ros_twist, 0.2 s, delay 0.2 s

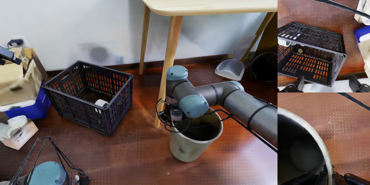R 357 -65 238, 2 -9 -100, -16 98 -9, 5. L 284 636 525, 52 -13 -84, -2 99 -17, 88. Camera -109 -14 850, 72 18 -67, 25 -97 0

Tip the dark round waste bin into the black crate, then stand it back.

right_twist: {linear: {x: 0.000, y: 0.000, z: 0.000}, angular: {x: 0.00, y: 0.00, z: 0.00}}
right_gripper: {position: 0.000}
left_twist: {linear: {x: 0.000, y: 0.000, z: 0.000}, angular: {x: 0.00, y: 0.00, z: 0.00}}
left_gripper: {position: 0.088}
